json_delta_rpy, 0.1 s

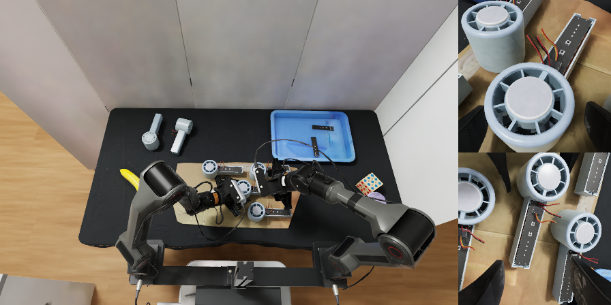R 223 -109 130, 26 25 -93, 91 26 32, 52. L 235 -10 33, 39 -72 -57, -88 -48 1, 81. Camera -110 30 1013, 46 1 -89, 2 -100 0

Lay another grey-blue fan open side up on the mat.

{"right": {"position": {"x": -3.2, "y": 1.0, "z": 5.1}, "rotation": {"roll": -0.5, "pitch": -2.8, "yaw": 2.8}}, "left": {"position": {"x": -1.3, "y": 2.5, "z": 12.1}, "rotation": {"roll": 0.1, "pitch": -0.3, "yaw": -0.1}, "grip": 0.82}}
